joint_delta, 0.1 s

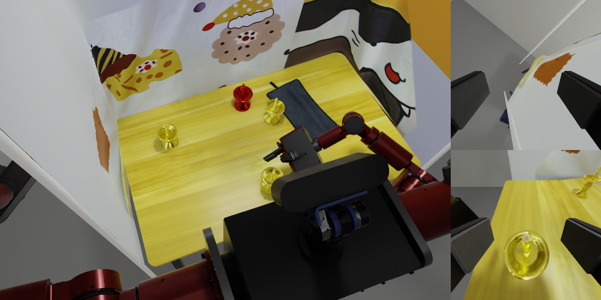R joints 123 -81 54 80 -105 70 -60, 314 -102 128, -1 85 -53, 100 0 -1, 78. L joints -76 12 33 -115 80 -93 108, 351 507 428, 58 1 -82, 49 -80 34, 78. Camera -89 196 1169, 44 -15 -88, -32 -95 0

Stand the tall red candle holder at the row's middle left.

R510505504513502510516500 L500500500500500500500499
